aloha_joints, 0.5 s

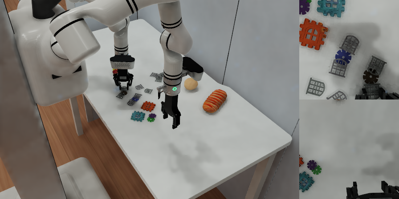R joints 102 68 -42 98 -28 16 22, 291 -247 122, 1 0 -100, 0 -100 0, 54. L joints -61 -96 157 71 107 60 -121, 298 134 12, 0 0 -100, -85 53 0, 29. Camera -185 -890 909, 39 65 -65, 86 -52 0
[-1.058, -1.679, 2.738, 1.236, 1.863, 1.046, -2.117, 0.47, 1.783, 1.185, -0.738, 1.719, -0.495, 0.282, 0.385, 0.87]

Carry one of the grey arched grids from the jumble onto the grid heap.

[-1.051, -1.589, 2.661, 1.284, 1.814, 1.063, -2.268, 0.30, 1.783, 1.185, -0.738, 1.719, -0.495, 0.282, 0.385, 0.87]
